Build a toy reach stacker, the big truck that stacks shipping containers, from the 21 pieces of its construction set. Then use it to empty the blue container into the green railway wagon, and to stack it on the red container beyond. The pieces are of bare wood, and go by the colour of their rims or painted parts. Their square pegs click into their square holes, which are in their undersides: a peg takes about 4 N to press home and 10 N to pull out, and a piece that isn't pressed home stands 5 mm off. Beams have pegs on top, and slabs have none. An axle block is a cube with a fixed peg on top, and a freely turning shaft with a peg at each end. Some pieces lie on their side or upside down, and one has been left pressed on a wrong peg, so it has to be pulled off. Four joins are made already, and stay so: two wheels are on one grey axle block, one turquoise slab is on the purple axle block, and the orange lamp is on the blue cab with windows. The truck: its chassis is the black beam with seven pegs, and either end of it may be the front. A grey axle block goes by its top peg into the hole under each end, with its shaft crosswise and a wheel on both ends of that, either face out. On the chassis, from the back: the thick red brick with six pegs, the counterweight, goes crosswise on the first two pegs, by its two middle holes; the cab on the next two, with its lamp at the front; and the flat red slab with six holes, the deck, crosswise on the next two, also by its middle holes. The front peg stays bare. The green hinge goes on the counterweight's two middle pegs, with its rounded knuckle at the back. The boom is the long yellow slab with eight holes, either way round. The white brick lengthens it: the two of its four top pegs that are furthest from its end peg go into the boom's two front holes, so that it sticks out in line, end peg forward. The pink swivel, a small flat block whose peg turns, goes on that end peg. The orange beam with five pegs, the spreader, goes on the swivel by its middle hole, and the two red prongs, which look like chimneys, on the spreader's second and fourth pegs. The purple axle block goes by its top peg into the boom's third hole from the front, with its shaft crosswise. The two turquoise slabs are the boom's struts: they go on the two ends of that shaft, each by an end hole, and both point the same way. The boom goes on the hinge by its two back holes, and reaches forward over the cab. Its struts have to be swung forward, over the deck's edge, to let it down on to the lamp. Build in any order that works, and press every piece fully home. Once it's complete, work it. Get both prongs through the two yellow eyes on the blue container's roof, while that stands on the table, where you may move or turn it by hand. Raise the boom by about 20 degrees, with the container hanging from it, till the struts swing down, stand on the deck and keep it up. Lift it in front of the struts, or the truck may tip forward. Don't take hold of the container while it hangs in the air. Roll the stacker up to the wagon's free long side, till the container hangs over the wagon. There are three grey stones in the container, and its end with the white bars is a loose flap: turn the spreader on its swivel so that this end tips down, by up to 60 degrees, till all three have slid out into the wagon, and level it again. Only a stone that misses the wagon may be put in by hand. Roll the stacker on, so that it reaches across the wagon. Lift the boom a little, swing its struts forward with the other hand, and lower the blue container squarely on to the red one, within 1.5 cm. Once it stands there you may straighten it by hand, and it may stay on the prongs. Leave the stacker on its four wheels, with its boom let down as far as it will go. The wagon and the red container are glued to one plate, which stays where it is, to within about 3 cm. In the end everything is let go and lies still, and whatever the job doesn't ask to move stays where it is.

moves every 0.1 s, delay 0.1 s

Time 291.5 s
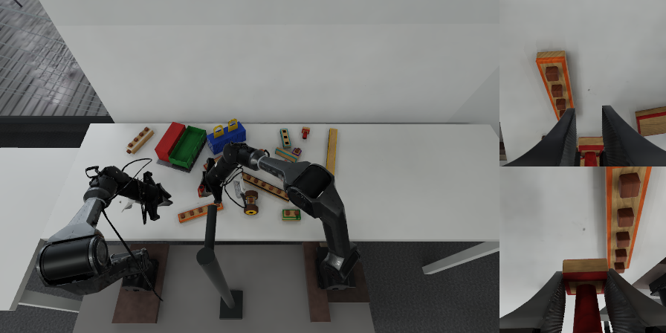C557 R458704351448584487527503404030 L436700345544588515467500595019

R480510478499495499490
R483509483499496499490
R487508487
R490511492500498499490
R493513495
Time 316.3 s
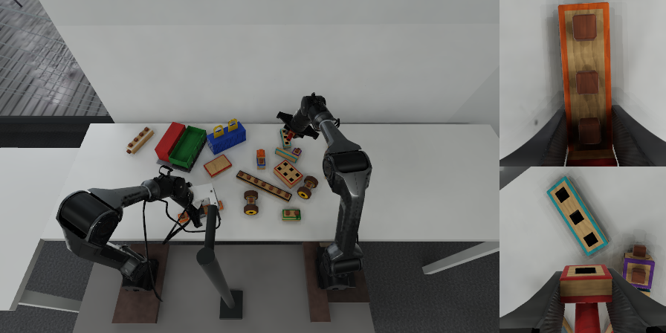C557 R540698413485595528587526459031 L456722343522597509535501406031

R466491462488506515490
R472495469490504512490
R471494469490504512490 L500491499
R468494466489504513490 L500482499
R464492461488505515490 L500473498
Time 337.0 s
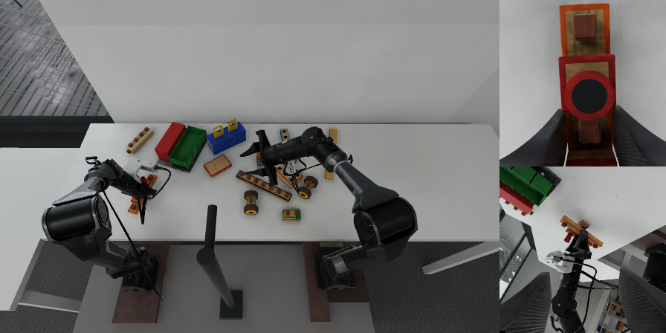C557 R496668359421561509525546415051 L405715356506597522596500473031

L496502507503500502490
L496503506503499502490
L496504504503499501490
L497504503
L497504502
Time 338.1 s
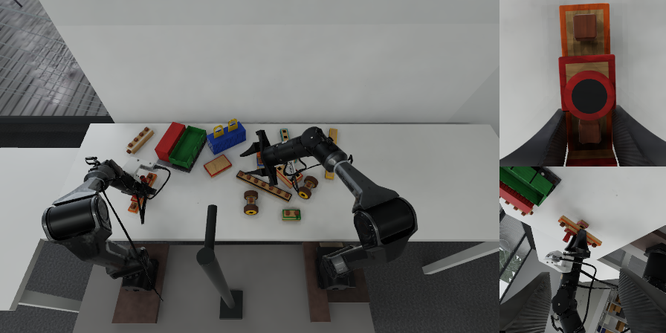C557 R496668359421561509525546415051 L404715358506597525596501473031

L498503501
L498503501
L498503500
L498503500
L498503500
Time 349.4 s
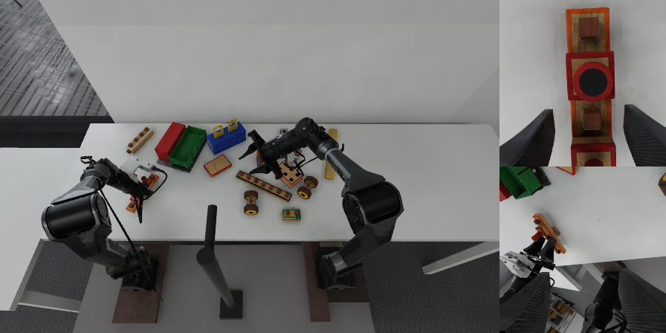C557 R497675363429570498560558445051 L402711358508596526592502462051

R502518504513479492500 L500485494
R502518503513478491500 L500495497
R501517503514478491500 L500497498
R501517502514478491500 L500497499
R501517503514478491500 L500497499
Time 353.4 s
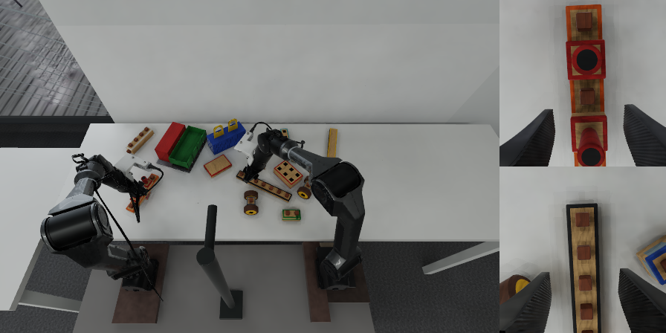C557 R503707376479597513547498589051 L402707356509597524592501461051

hold
R496514503
R492529505
R492528504
R493531503
R492530504
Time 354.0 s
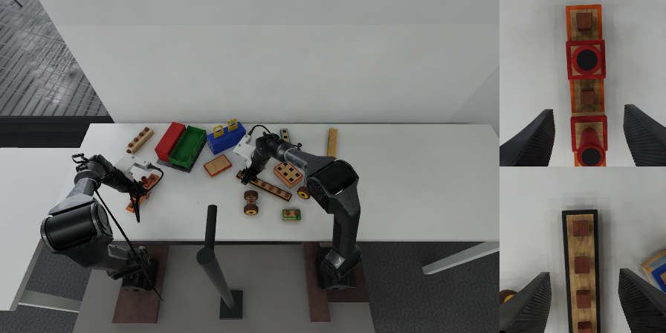C557 R501714377479597514546497589051 L402707356509597524592501461051

R493526503
R494520501
R496512500
R497506500
R498504499
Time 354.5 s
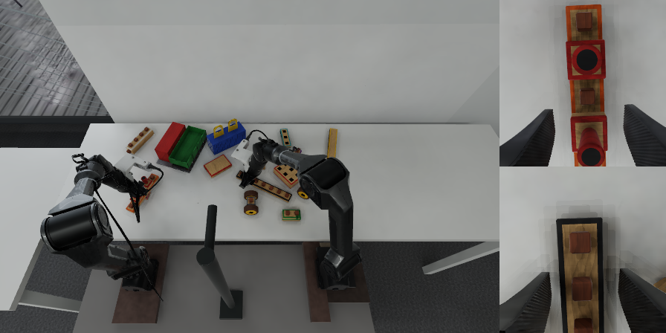C557 R500721378480597514546497589051 L402707356509597524592501461051

R498503499
R498503499
R498503499
R499503499499500501460
R499502500499500501460
R500501500499500500464
R500501500499501500471
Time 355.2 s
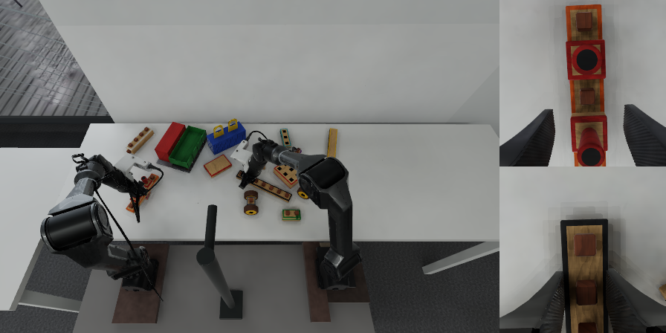C557 R499721378479597513546498589030 L402707356509597524592501461051

R500500500500501500471
R500500500500501500471
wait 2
R501485500
R501470499
R512457496
R522447494
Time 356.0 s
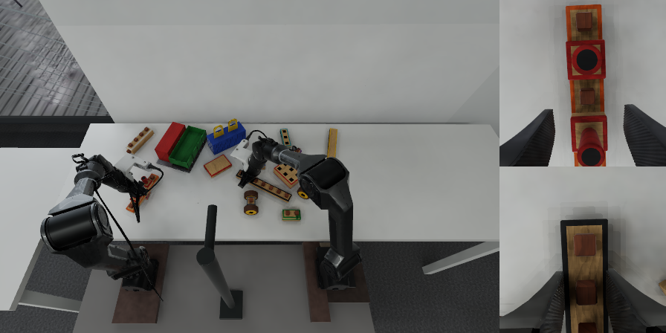C557 R499716377479597511547500588030 L402707356509597524592501461051

R534457492501500499490
R542470492
R545483490
R546489488500500498490
R546491488
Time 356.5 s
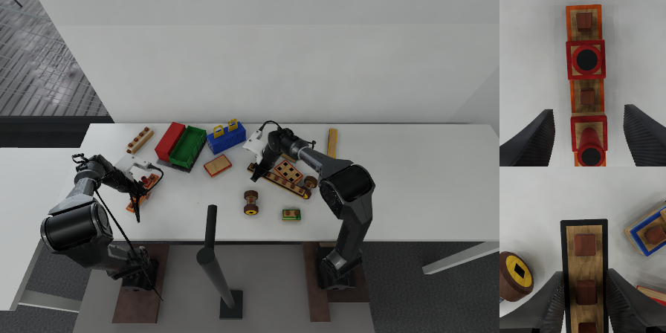C557 R514704374479597513549499587030 L402707356509597524592501461051

R543491487500500499490
R543492487499500499490
R543492486499500499490
R542493486498500499490
R542494485498500499490
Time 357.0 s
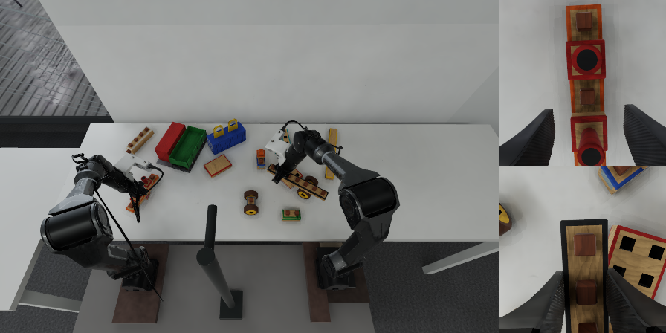C557 R531699371480597515551497586030 L402707356509597524592501461051

R542495485498500499490
R541496485
R541496484498500499490
R541497484
R539498484497500500490
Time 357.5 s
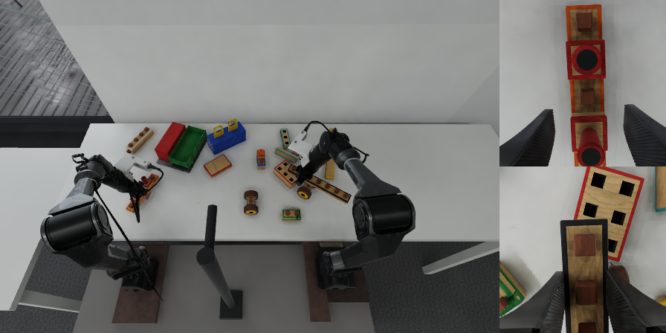C557 R548695367481597517553496584030 L402707356509597524592501461051

R534508485496500500490
R526516486496500500490
R520520488496499501490
R516518491
R509517495
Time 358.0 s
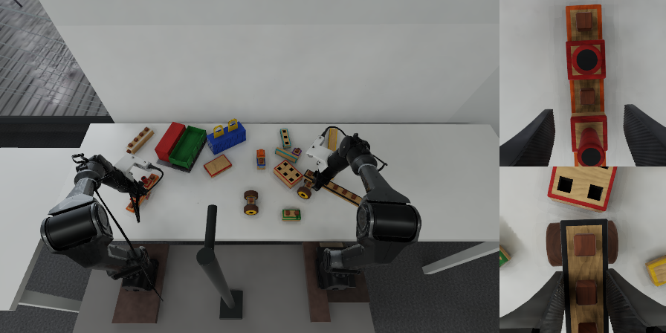C557 R560698363482597516554497584030 L402707356509597524592501461051

R503517496
R500517496
R499517496497500501490
R499517496496500501490
R499517496496500501490
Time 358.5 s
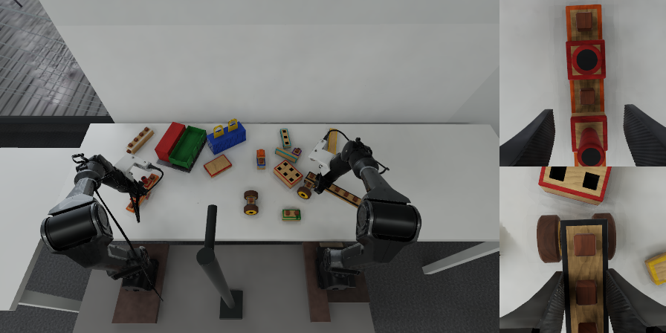C557 R561702363482597518554495584030 L402707356509597524592501461051

R498518496496499501490
R498515496496499502490
R498512495496499502490
R498509495496499502490
R498509495496499501490
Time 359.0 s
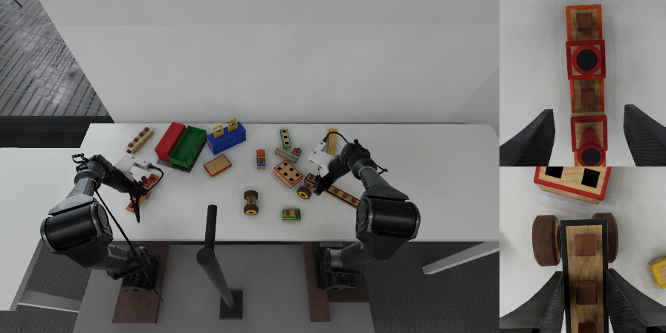C557 R561704363482597517554495584030 L402707356509597524592501461051

R499509495496499501490
R499509495496499501490
R499507495497499501490
R499504497
R499502498
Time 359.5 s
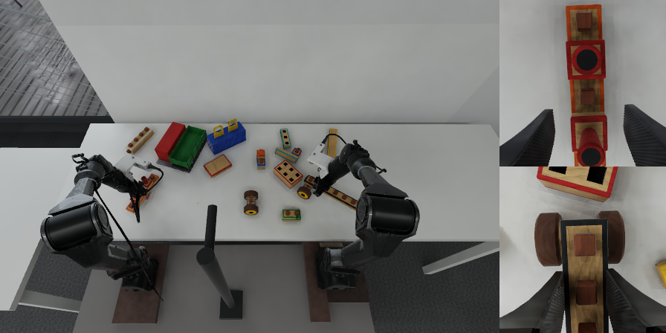C557 R561706362481597515554498584030 L402707356509597524592501461051

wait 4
R500502499
R500505498500501500490
R500506499
R501506500
R501505501
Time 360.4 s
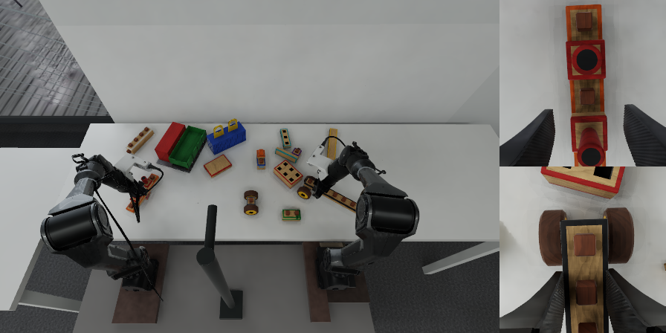C557 R561708361481597514554499584031 L402707356509597524592501461051

R501504501
R501503500
R500502499
hold
hold
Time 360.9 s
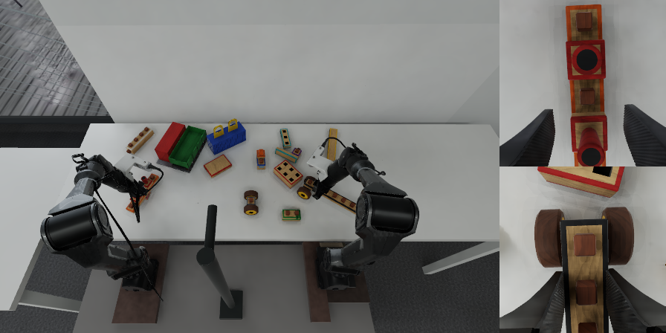C557 R561709361481597514555499584031 L402707356509597524592501461051

hold
R500504499499500500490
R500508497498500499490
R501511495497499499490
R501512493496499499490
R501514491495498499490
R501514489494498499490
R501512489495498499490
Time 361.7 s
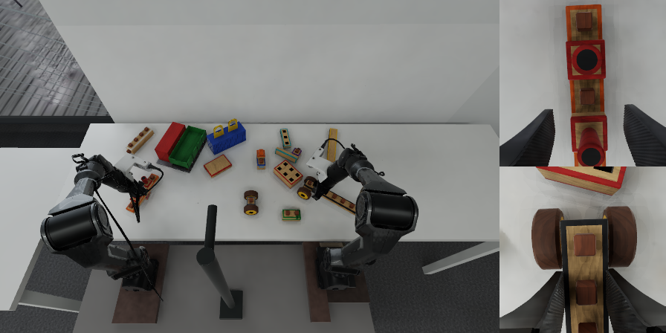C557 R561711361481597514554499584031 L402707356509597524592501461051

R501511490495499499490
R501511490495499499490
R501511490495499499490
R501507493497500499490
R500503497499500500490
R500500499500500500490
R500498501501500500490
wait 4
R500483500
R500467500
R487455499501499500490
R476448499502497500490
R464461498503494501490
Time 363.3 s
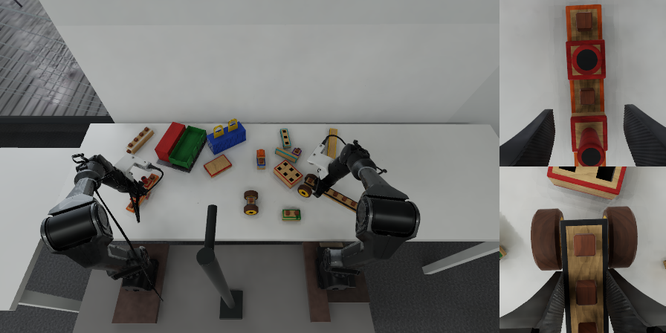C557 R558702360480597513554499584031 L402707356509597524592501461051

R458475497503493501490
R457484497503493501490
R457486499504494502490
R456486501505494502490
R456486502506494502490
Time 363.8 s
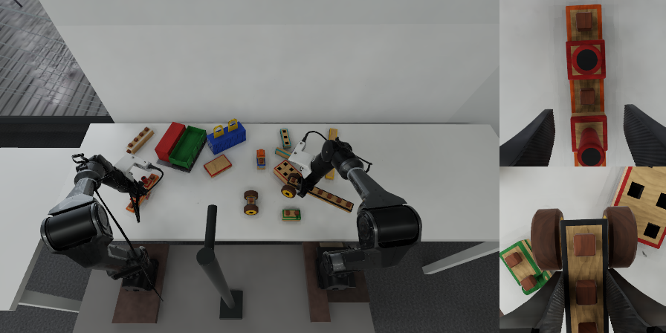C557 R541697356478597509544502590031 L402707356509597524592501461051

R455486504506494502490
R455487504506494502490
R454488504505494502490
R454489504505494503490
R453489504506494503490
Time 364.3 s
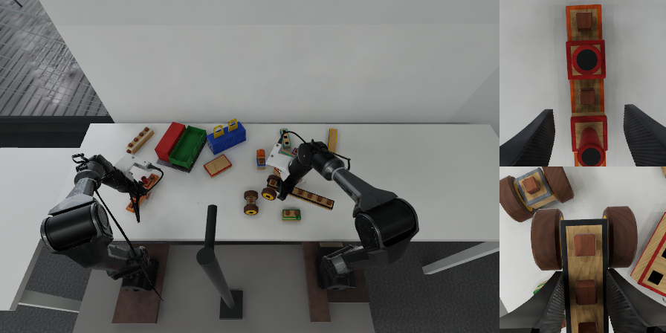C557 R523696354476597509534500594031 L402707356509597524592501461051

R453488504506493503490
R452487505506493503490
R452487505506494504490
R452486504506494504490
R451486504506494504490
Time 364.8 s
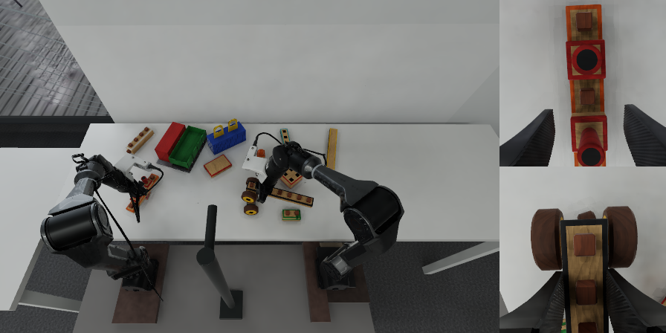C557 R506696352474596507523499597031 L402707356509597524592501461051

R450485504507494505490
R450484504507494505490
R450483503507493505490
R449481503507493506490
R450481502506493506490
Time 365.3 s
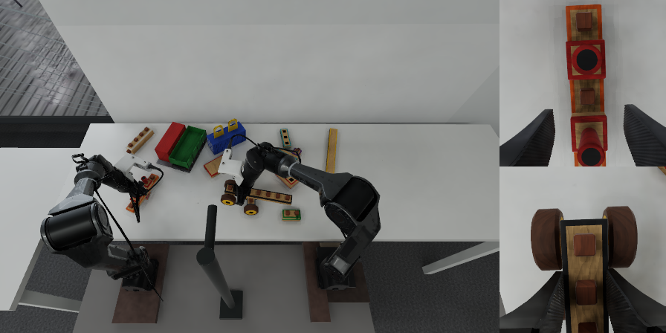C557 R488697351472596506513498599031 L402707356509597524592501461051

R450481501506494506490
R450481501506493505490
R451480500506493505490
R457487500503494502490
R465492500502496500490
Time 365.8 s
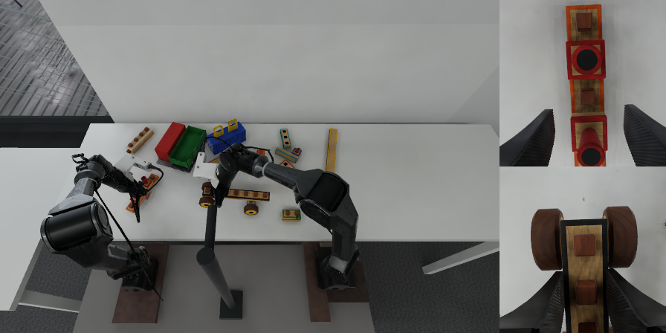C557 R469699350472596504503497600031 L402707356509597524592501461051

R472494501501497499490
R477491502502497500490
R484488503503498502490
R489486503503499503490
R492484503504500504490
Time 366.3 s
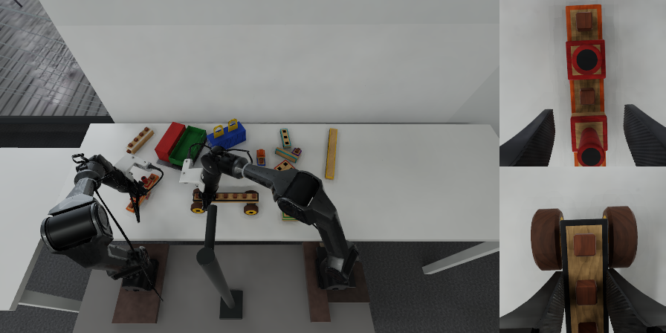C557 R464707349479598498499501600031 L402707356509597524592501461051

R492483504504500504490
R492482504504500504490
R492482504504500504490
R492482504505500505490
R492479504505500505490
